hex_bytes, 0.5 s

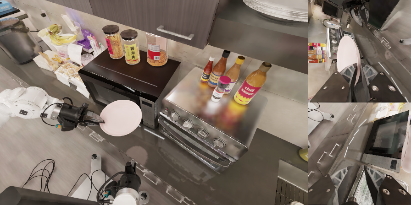R -98 654 166, -4 63 78, -3 -78 63, 28. L -235 553 315, 79 61 1, -59 78 -19, 6. Camera 847, -1 79 61, 100 1 0

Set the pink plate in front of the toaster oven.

800800800800800800A478A79ADA68805810802FFF
